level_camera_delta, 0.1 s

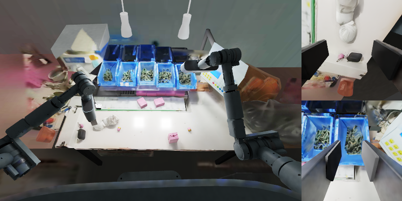R 231 575 621, -2 77 63, 100 0 2, 35. L -322 718 393, -13 99 -4, 33 0 -94, 77. Base. Head -2 54. Camera 853, 0 82 58, 100 0 0

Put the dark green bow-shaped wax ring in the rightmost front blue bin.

R501496498501500500499 L500500500500500500499 B500500500
